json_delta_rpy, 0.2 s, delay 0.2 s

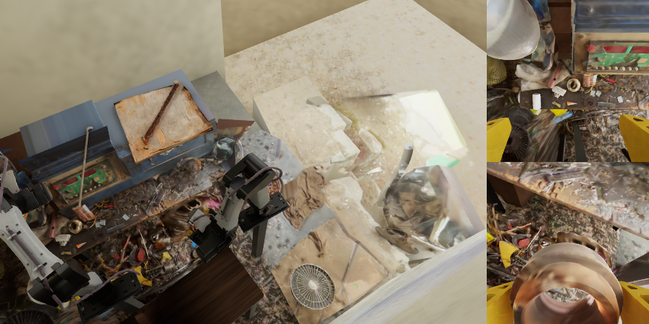R 80 -73 40, 77 26 -59, 40 -91 13, 78. L 273 363 348, 49 3 -87, 4 -100 -1, 94. Camera -398 6 1256, 44 -26 -86, -50 -86 0

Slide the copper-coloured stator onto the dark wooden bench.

{"right": {"position": {"x": -28.8, "y": -1.9, "z": -1.6}, "rotation": {"roll": -3.9, "pitch": 6.8, "yaw": 3.1}, "grip": 0.38}}
